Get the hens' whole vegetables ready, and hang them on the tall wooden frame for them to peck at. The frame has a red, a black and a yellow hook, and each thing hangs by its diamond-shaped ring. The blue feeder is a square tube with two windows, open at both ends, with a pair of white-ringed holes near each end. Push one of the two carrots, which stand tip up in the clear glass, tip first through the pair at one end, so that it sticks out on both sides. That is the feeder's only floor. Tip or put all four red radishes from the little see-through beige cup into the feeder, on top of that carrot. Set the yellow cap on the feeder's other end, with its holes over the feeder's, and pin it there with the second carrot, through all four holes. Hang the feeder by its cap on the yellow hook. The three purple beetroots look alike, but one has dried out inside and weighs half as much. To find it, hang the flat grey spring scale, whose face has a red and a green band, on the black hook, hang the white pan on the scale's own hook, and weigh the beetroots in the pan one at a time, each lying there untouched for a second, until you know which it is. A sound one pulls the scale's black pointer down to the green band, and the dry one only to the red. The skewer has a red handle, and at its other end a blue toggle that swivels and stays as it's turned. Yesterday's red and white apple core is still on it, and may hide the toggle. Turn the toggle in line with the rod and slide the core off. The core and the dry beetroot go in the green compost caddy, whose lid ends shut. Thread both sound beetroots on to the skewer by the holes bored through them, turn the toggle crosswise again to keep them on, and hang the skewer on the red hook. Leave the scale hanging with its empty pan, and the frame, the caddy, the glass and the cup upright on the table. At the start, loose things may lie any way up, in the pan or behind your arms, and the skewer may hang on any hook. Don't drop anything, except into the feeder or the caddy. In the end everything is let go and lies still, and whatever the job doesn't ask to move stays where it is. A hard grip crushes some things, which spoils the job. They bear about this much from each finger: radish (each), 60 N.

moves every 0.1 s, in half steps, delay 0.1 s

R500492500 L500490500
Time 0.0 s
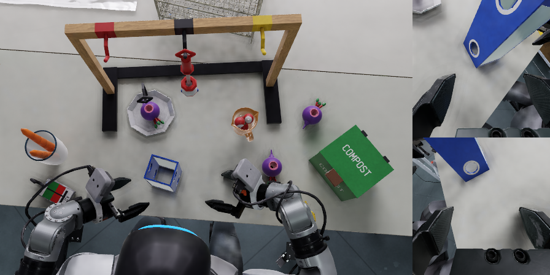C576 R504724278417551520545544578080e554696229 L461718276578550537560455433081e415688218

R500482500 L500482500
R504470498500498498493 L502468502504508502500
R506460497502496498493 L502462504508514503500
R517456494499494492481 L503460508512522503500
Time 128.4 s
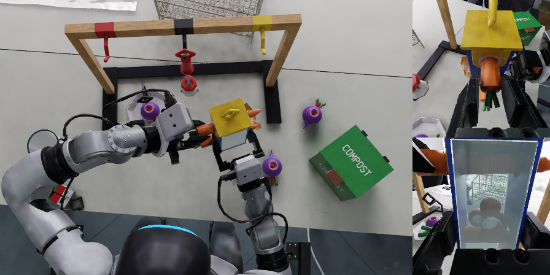C576 R510694308467488594594498533060e536707222 L499682302583549526534492406022e422663274

L502498498502502502514
L502498498500502500505
L502496496500502500515
R504508502 L504492498502502498510
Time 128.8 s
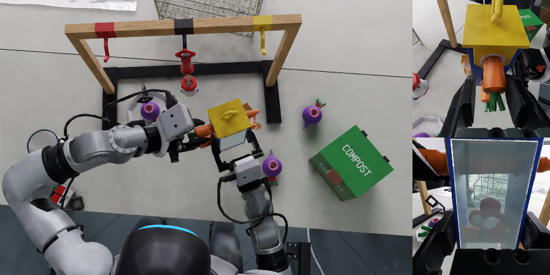C576 R509692308465486593594498535060e536707222 L499682302583550526534493406031e422663274

R504508502 L504492498502502498508
R504506502 L504492496
R502504500 L504492496
R502504500 L502490496
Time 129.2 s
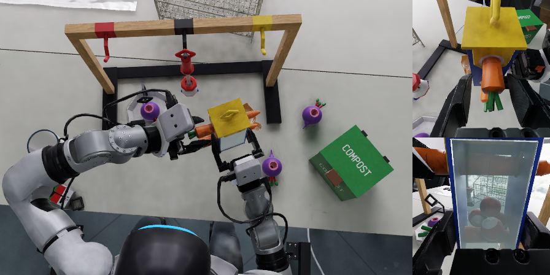C576 R510693308466487593594498534060e536707222 L499682302583550526534493406040e422663274

L498488498502500498507
L496488496500500498507e498508498
L485484491500502498505e489504491
L475482491
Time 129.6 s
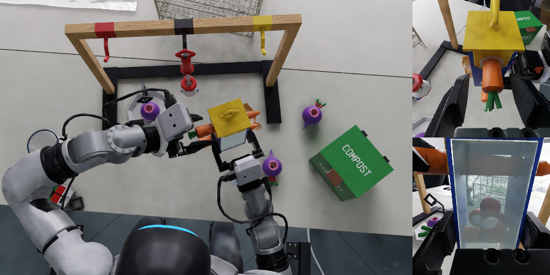C576 R510693308466488593594498534060e536707222 L499681302583549527535493406046e421663274

L461474488500504502500
L454468487500506504500
L447464491499512512505
L447458497500518518505
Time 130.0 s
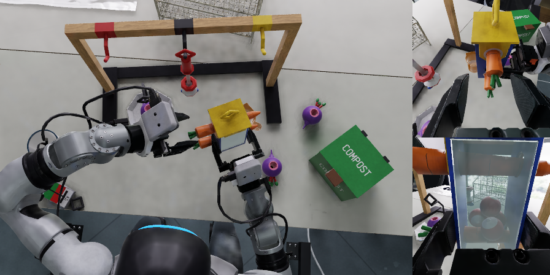C576 R510693308466487593594498534060e536707221 L492677301582551525533494406048e418660270

L443464512501520526505
L436474521501520532500
L432490519500522538505
L429500517500522540500
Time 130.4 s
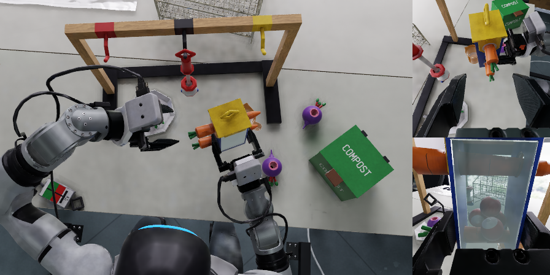C576 R510693308466488593594498534060e536707221 L483669301577562514518500402055e418652269

L427514512500522540505
L426522506502524538500
L425534496502526538505
L425542490502528538500
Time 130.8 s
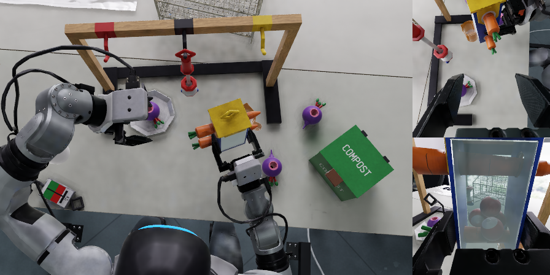C576 R510693308466488593594498534060e536707221 L472670302563578504502504400061e419648268

L428550481504526536506
L431556477503524532500
L447550475501520526500
L453550475502520522500
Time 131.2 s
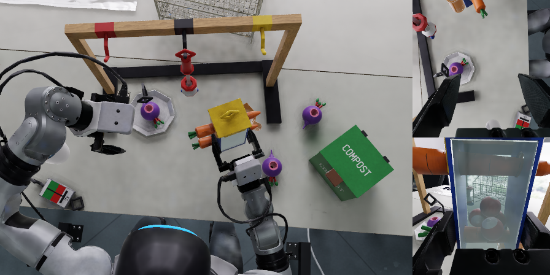C576 R510693308466488593594498534060e536707221 L460678300547588498487505401067e415648264

L449552473502520522500
L447554471502518522500
L451556471502518520500
L449558469502516518500
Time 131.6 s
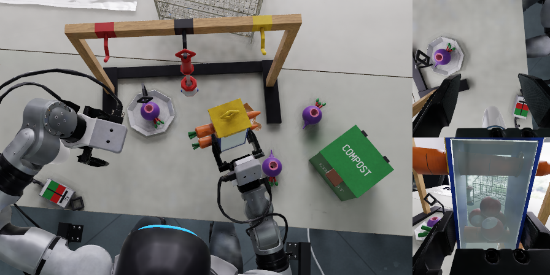C576 R510693308466488593594498534060e536707221 L451686295535594495476504403067e412649259

L450558467502516518500
R505496506498502500490 L450556467502516516500
R509490509498506500490 L448558465501516514500
R511486511496506500490 L448556467501514514500
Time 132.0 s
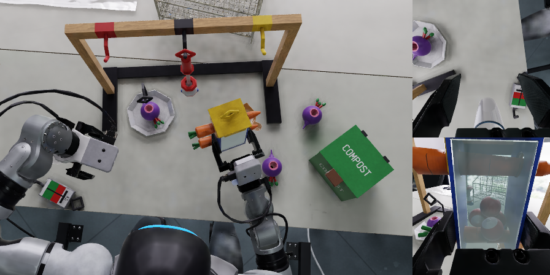C576 R510693308467489594594498533060e536707222 L442696290525597494468503405067e409649252

R516474516496510500490 L448556465501514514500
R521468524494514501490 L446556465501512512500
R525468526494516501490 L444554466501510512500
R531464531492518503490 L442552466501510510500
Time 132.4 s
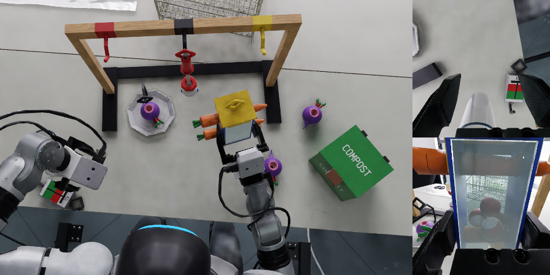C576 R513690312473491596596497527060e537707227 L433705285517598495461502408067e408648246

R536460535490520501490 L438550464501510510500
R536460535490520501490 L440544466499508510500
R524476522490514501490 L457532474499504506500
R520484518490512501490 L464526478499502506500
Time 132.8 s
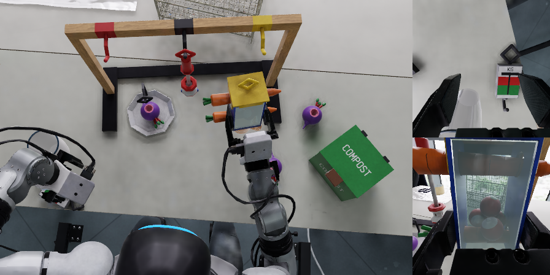C576 R519682318484495599599498515060e537706236 L424713281511599497455503411067e408647243

R518484516492510501490 L463524476
R516478518496510500490 L461522476497502506500
R514484515496508500490 L466518477
R511486513496506502490 L472516479
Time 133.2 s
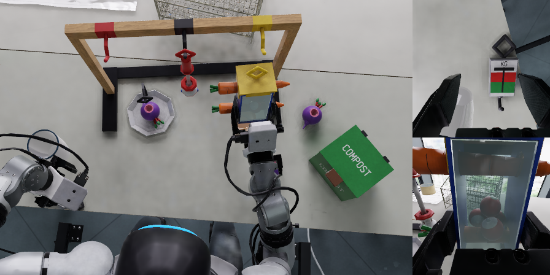C576 R522679321491499600600498509060e536705243 L419716279509600498453503412067e408646242

R509492509496506502490 L476514480
R507492509496504500490 L478512482496498504500
R505492510496504500490 L478512482
R507488511498504500490 L478512480
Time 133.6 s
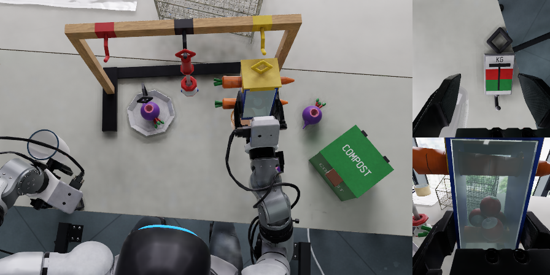C576 R524678322495501600600499505060e535704246 L417718278508600499452503412067e408646242

R507492511 L476512480496498502500
R503494508 L482508482
R501496506 L486506483
R498496504 L490504483494496503500
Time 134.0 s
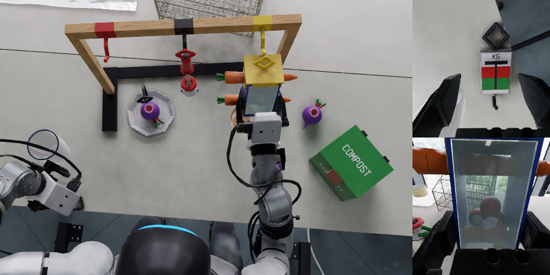C576 R525677323497502600600499503060e535703248 L415719278508600500451503413067e408646242

R498496504 L490504483494496503500
R498494502 L490504485494496503500
R498494502 L490504483494496503500
R498496502 L493504489
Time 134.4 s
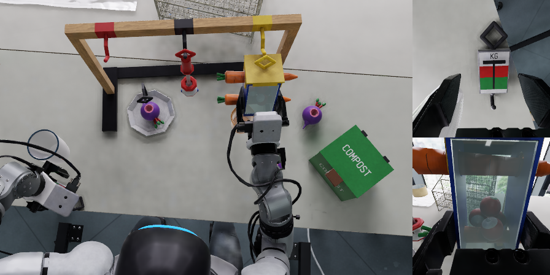C576 R525677323497502600600499503060e535703248 L414719277507600499452502412067e408646242

L497502492
L498502496
hold
hold
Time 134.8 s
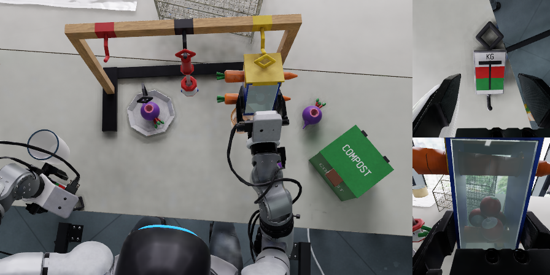C576 R525677323496502600600499504060e535703249 L413720276507600498453501412067e408646242

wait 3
R500500500500498502490
R499502506502496502490
R499502512502494502490
R500504518
R498508520
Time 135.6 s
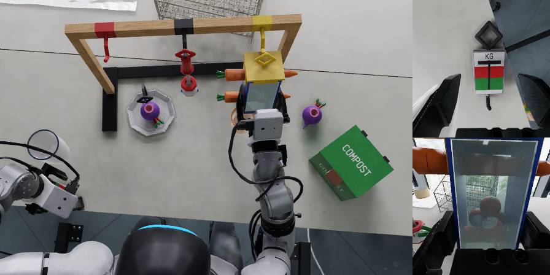C576 R525677325494501600600500506060e536703249 L413720276506600498453501412067e408646242

R498504522504500502490
R500504524508500499490
R500508522510500499490
R500510522510500499490
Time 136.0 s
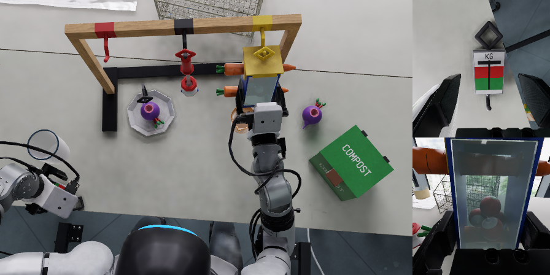C576 R525678329493499600600501507060e536702249 L413720276506600498453501412067e408646242

R502512520510502499490
R500512518512502499490
R499508510510500499490
R499506508510500499490
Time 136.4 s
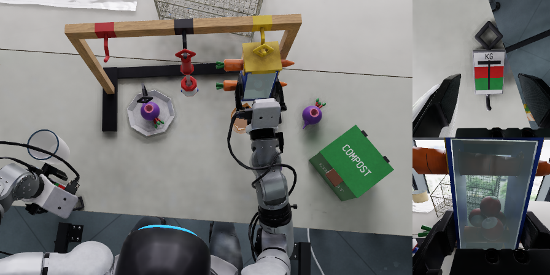C576 R525681332494494600600500506060e535703249 L413720276506600498453501412067e408646242

R499506508510500499490
R499506508510500499490
R499506508512500499490
R499506508512500501490
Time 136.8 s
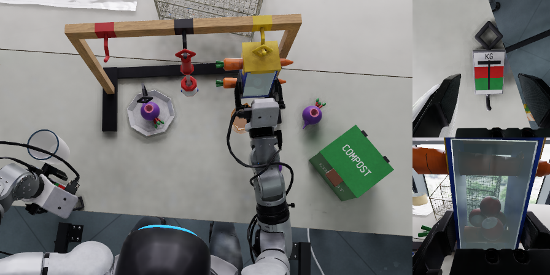C576 R525682334493489599600500507060e535703248 L413720276506600498453501412067e408646242

R498506504508500499490
R498506502506500499490
R496506502506500499490
R498506502
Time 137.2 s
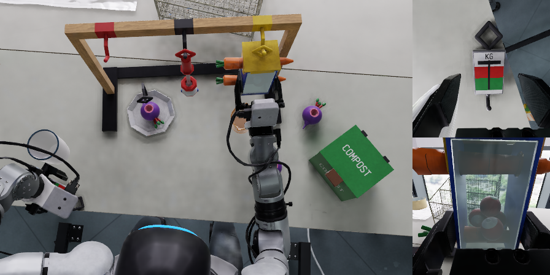C576 R525682336494484598600500506060e534704248 L413720276506600498453501412067e408646242

R496506500
R496506498
R498506498
R498506498
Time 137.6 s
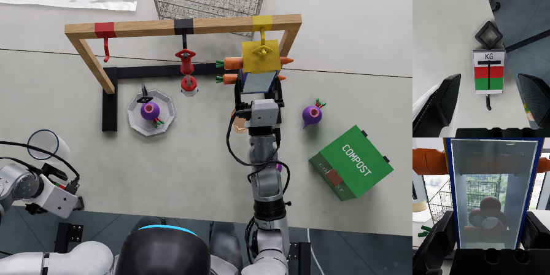C576 R525682336494482598600501506060e533704248 L413720276506600498453501412067e408646242

R496506498
R496506498
R496506498
R496506498
R498504498
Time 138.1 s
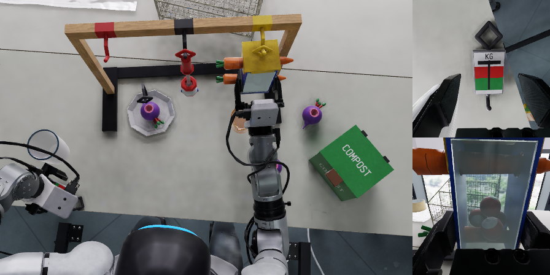C576 R525682336494482598600500506060e533704248 L413720276506600498453501412067e408646242

R498504498
R498504498
R498504498
R500504498
R500504498
R498504500
R498504500
R498504500
R498504500
R500504500
R500504500498500498514
R500504500498500498506
hold
R506492499
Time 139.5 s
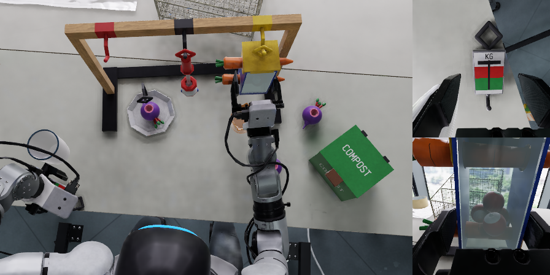C576 R524684336493484598600500507067e533704247 L413720276506600498453501412067e408646242

R504492500
R504494500
R504496502
R502496500500500500514
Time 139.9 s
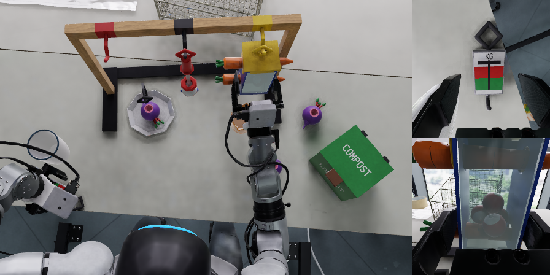C576 R524684335493483598600499507066e533704247 L413720276506600498453501412067e408646242

R502496500500500500514
R501500490500500502509
R500502482
R500506464
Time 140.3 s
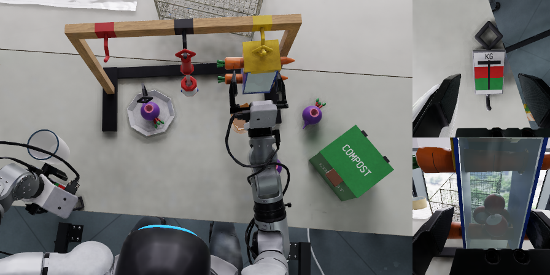C576 R524683335494483598600499506079e534704246 L413720276506600498453501412067e408646242

R501510454
R494506440502496500494
R487504435502496498494
R473496430506492495486
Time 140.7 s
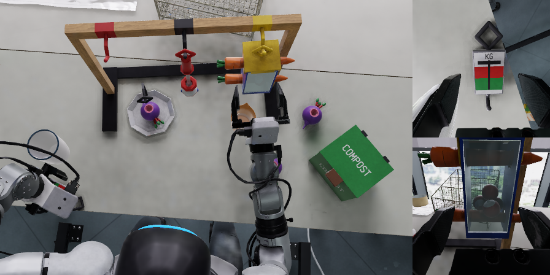C576 R525685326494483598600499506076e534706238 L413720276506600498453501412067e408646242

R462490427507490493489
R445488435511486493479
R434486442515484492484
R446490461511486493491
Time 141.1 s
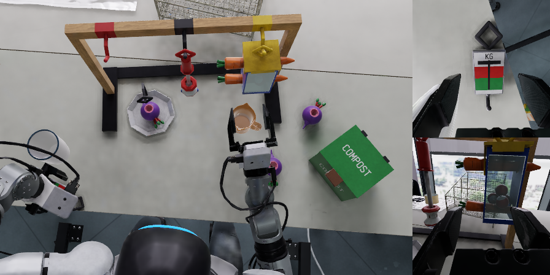C576 R519684315487479597599494512054e535707229 L413720276506600498453501412067e408646242

R439496476514482497487
R426500485516476498488
R443508492510480499494
R443510512510476501500
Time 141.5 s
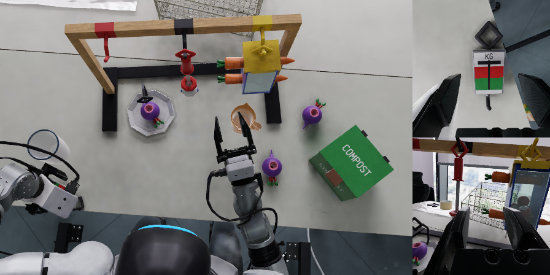C576 R508682311476470592597490522038e534708227 L413720276506600498453501412067e408646242

R441510532511470507500
R453514529507476507500
R465518532503478512500
R471514535503478514500
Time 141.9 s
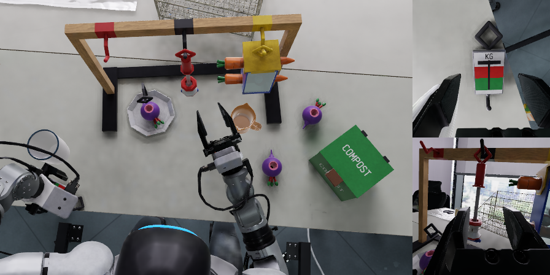C576 R499682315464462585593489535038e532708234 L413720276506600498453501412067e408646242

R474510541505478514500
R487512528501486512500
R492512523501490510500
R492506521501490510500
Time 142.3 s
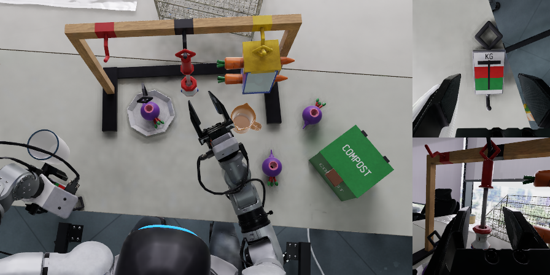C576 R495682321457457579589493544038e530707242 L413720276506600498453501412067e408646242

R492504521501490510500
R494506519501490510500
R496506517501492510500
R497504512499494508500
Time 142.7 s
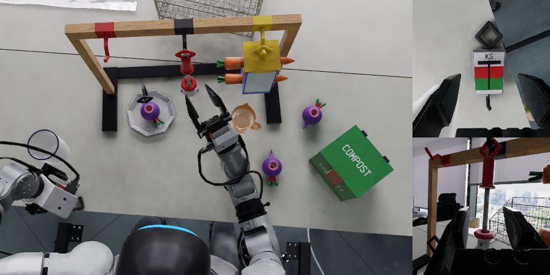C576 R493682324454453576587495549038e528706246 L413720276506600498453501412067e408646242

R499504510499494506500
R497502512501494508500
R497502512501494508500
R499504508499496506500
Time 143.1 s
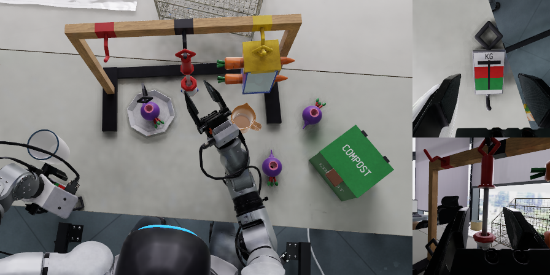C576 R493682327453451573585497552038e527705249 L413720276506600498453501412067e408646242

R500504502
hold
hold
hold
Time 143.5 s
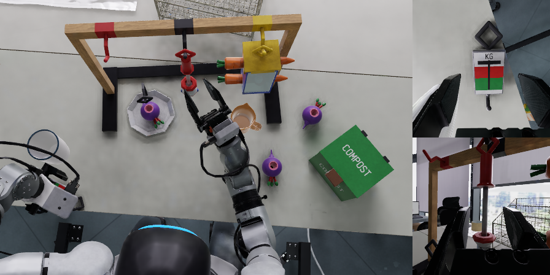C576 R493682327453450573585498553038e526704250 L413720276506600498453501412067e408646242

hold
hold
hold
R496498504 L500502500500500498500
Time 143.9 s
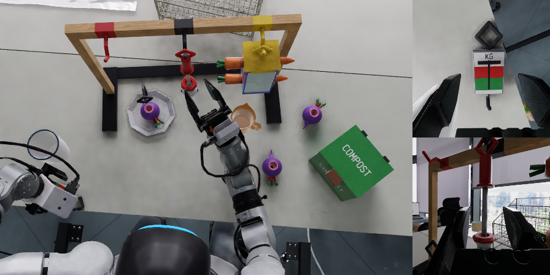C576 R493682327453450573585499553038e526704250 L413720276506600498453501412067e408646242

R495496507 L498506500499500494500
R489492513 L496514500499498492500
R488488519 L494518501499498490500
R486484524 L496522502499496492500
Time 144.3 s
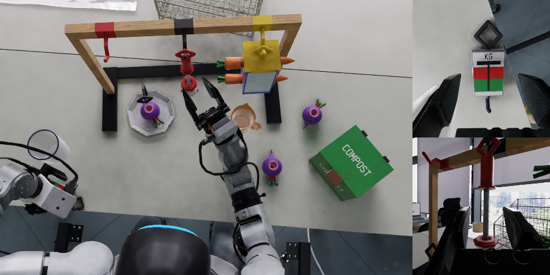C576 R491681328453450573584499554038e526704252 L413721276509600497453501412067e408647243

R488486523 L498522502499496492500
R490488521496500498500 L498520502501496494500
R493494515 L498512500
R495494513 L500510500
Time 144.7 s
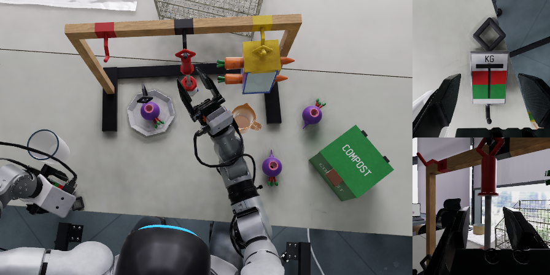C576 R489678332452451573584500555038e524702255 L412725276513599497454503411067e408649245

R497490512 L502512500
R495490515 L500514500
R495492513 L498512500
R497494512 L498510500
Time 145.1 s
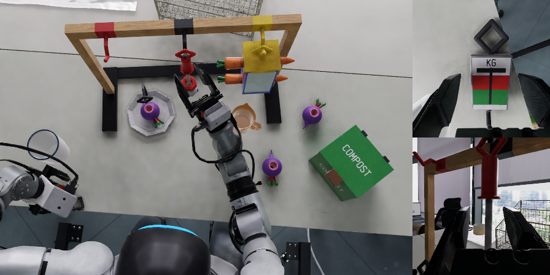C576 R488677334452451573584500555038e523700257 L413727276514599497454504411067e407650246

R497494510 L500510500
R499494508 L498506498
R500494504 L498504498
R500494502
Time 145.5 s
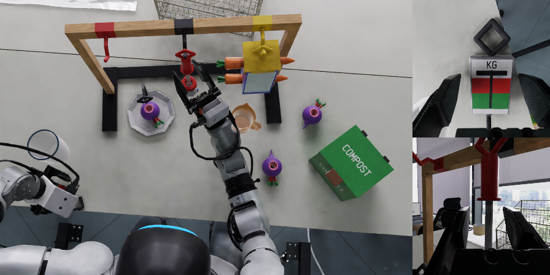C576 R487677335452452573584500555038e523700258 L413728276514599497455504411067e407651247

R500496502
R500496502500500500462 L498500500500500500460
R500496502500500500462 L498500500500500500460
R500496500502500500477 L500500500500500500460
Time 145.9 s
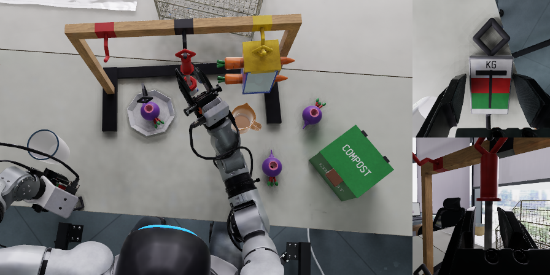C576 R487677335452452573584500555016e523700258 L413728276514599497455504411050e407651247

R502494500502500500493 L502500500500500498460
R502496500502500500493 L502500500500500498460
R500496500502500502493 L502500500500500500460
hold
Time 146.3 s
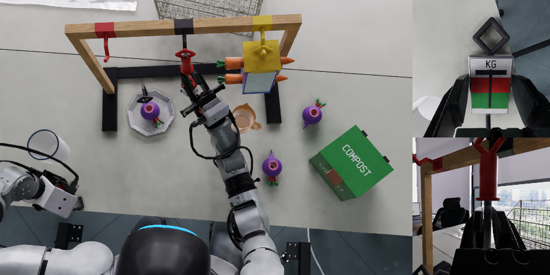C576 R487676335452452573584500555008e523699258 L413728276514599497455504411046e407651247

hold
hold
hold
L498492500
L500486500
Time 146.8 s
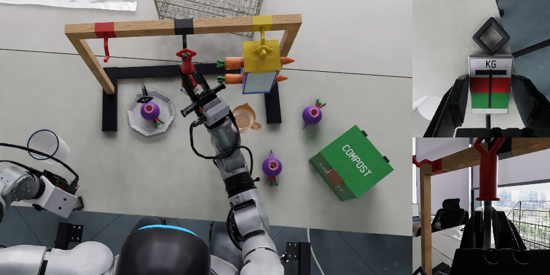C576 R488676336453451573584500554008e523699259 L413728276514599497455504411046e407651246

L508476503
L515466509502498500490
L535466512502494500490
L552470513502492502490
